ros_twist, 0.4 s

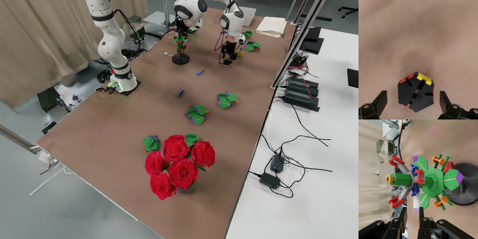R 210 -86 279, -65 33 -68, 70 -9 -71, 24. L 571 83 48, -2 2 -100, 90 -43 -2, 82. Camera 859 -1159 866, -32 51 -80, 86 50 -3

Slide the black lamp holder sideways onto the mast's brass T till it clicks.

right_twist: {linear: {x: 0.000, y: 0.000, z: 0.000}, angular: {x: 0.00, y: 0.00, z: 0.00}}
right_gripper: {position: 0.024}
left_twist: {linear: {x: 0.001, y: 0.000, z: -0.024}, angular: {x: 0.00, y: 0.00, z: 0.00}}
left_gripper: {position: 0.082}
